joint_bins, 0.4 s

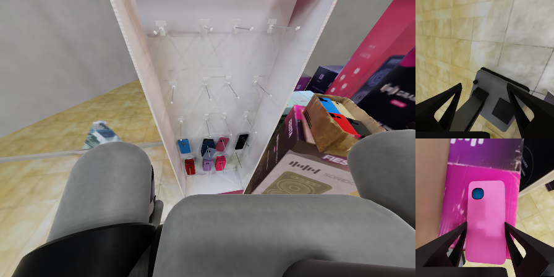R joints -13 61 33 -52 5 43 -60, 388 -753 21, 55 -13 -82, -26 -96 -2, 71. L joints 0 16 12 4 91 0 19, -20 356 -422, -46 15 -87, 86 31 -41, 89. Torso joints 704. Base. Camera 64 60 447, 69 0 -72, 0 -100 0

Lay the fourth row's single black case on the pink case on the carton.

129 128 128 129 128 127 128 255 128 128 128 128 128 128 128 253 128 128 128 128
